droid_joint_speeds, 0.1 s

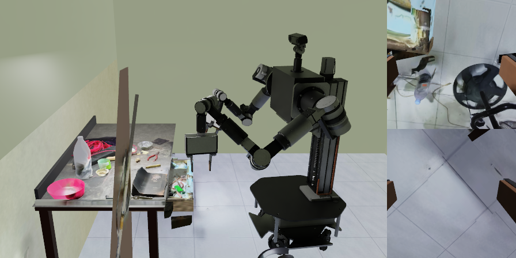R joints 114 -62 -92 -115 33 118 -26, 466 -462 -77, 28 1 -96, 64 -75 18, 74. L joints -146 -78 123 -84 -43 126 50, 678 430 115, 0 0 -100, -100 -2 0, 74. Torso joints 378. Base. Camera 934 1962 873, -13 -93 -34, -99 14 0

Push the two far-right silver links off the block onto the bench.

[0.00, 0.00, 0.00, 0.00, 0.00, 0.00, 0.00, 0.00, 0.00, 0.00, 0.00, 0.00, 0.00, 0.00, 0.00, 0.00, 0.000, 0.051, -0.001, -0.08]
